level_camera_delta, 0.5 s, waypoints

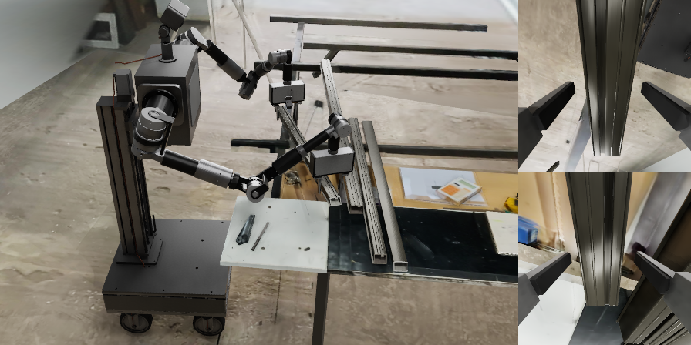R 261 1223 1678, 0 100 0, 97 0 24, 72. L 123 1221 2233, 0 100 -1, -97 0 -25, 72. Base. Camera 1241, 0 56 83, 100 0 0

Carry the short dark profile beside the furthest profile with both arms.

R500500500500500500457 L500500500500500500457
